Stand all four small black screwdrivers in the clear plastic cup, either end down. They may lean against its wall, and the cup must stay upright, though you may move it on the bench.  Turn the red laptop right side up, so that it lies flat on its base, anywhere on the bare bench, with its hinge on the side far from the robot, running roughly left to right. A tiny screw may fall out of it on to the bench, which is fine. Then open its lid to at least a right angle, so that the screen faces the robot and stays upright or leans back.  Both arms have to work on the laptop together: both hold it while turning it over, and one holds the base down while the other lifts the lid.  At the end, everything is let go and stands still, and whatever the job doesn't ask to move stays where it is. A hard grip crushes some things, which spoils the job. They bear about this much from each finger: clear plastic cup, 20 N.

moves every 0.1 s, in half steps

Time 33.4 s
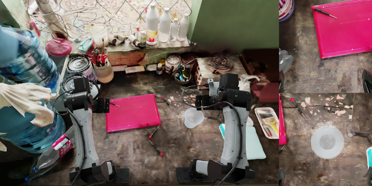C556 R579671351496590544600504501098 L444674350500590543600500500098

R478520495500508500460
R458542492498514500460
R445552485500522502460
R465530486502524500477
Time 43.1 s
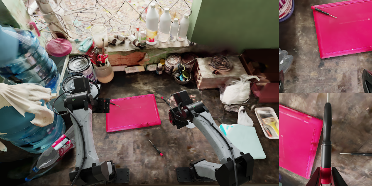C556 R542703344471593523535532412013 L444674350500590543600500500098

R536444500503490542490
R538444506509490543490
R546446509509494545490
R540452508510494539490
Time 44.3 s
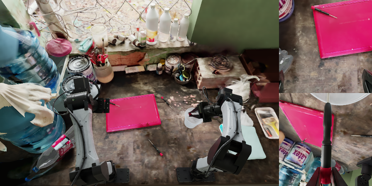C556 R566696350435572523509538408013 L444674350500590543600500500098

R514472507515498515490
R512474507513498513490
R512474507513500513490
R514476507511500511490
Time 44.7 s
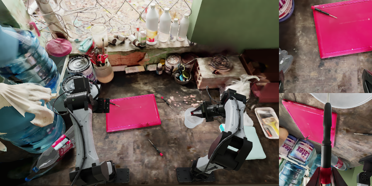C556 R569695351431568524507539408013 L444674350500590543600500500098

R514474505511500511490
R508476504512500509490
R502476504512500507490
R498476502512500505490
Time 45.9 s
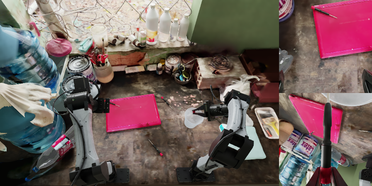C556 R570693352428563528504544410013 L444674350500590543600500500098

R500496498
hold
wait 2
R504530508490500499490
R505558516482500501490
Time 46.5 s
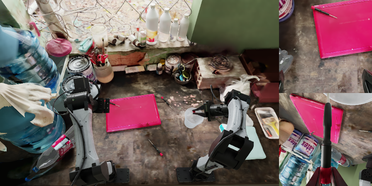C556 R571693352428563528504545411013 L444674350500590543600500500098

R505558512480500501490
R505578512472500502490
R503592512468500502490
R502588508468500502490
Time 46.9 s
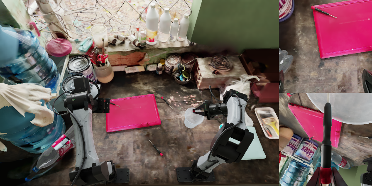C556 R573701356428565525503539408013 L444674350500590543600500500098

R500596504464500504490
R500598508464498502490
R498590504468498502490
R496580500470498502490
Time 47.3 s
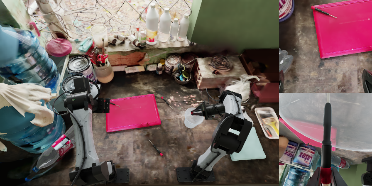C556 R574712359427566517503528404013 L444674350500590543600500500098

R496570500472500500490
R494560496476498501519
R492544494482498499519
R494530492486498499515
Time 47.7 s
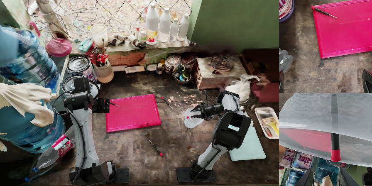C556 R574716360426566514502523403031 L444674350500590543600500500098

R492528492488498497500
R492528492488498497500
R492528492488498499500
R494524492488500499500
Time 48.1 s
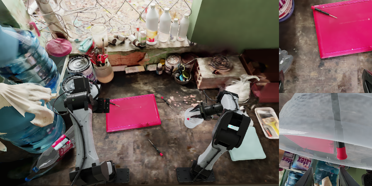C556 R574718360426567512503521402031 L444674350500590543600500500098

R496520492490500499500
R493480484504500498500
R491440477516500499500
R489410475528500498500
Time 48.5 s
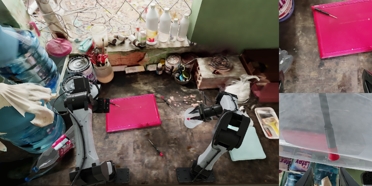C556 R573716357427567511503519402031 L444674350500590543600500500098

R489390477536500496500
R485412489536490494505
R484436501532482494505
R481468521529470488500
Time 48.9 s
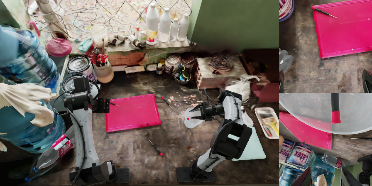C556 R570706355429568516509531405035 L444674350500590543600500500098

R478484537529460482500
R477500543525454477500
R481514543524454475500
R485516543524454475500
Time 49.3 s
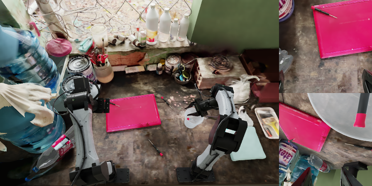C556 R565707360432573506532537413035 L444674350500590543600500500098

R485514545524454473500
R487516547526452473500
R485516547526452473500
R487516547524452473500
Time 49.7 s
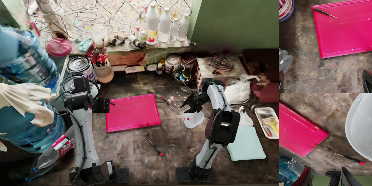C556 R561712366441581497556537426035 L444674350500590543600500500098

R487516549524452473500
R487516549524450473500
R487516547524450473500
R487516549524450475500
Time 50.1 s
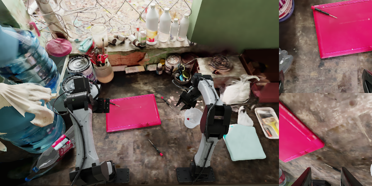C556 R556716373453588491576535445035 L444674350500590543600500500098

R489516549522450475500
R489518549522450475500
R487518547522450473500
R487516545520450473500
